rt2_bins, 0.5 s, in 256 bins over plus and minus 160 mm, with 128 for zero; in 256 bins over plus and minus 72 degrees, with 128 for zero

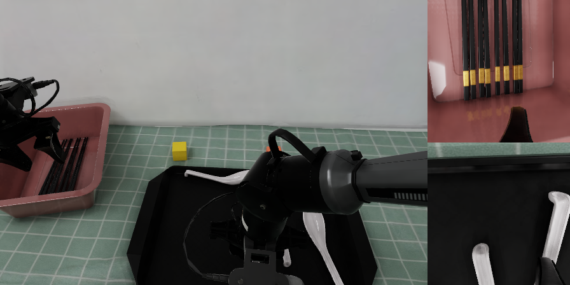R 280 -35 45, 18 -1 -98, 13 99 1, 29. L 416 342 136, 17 -20 -97, 9 -97 22, 60. Camera 8 30 529, 75 0 -66, -1 -100 -1

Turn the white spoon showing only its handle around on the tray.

0 71 144 194 135 132 130 110 128 128 128 128 128 128 103
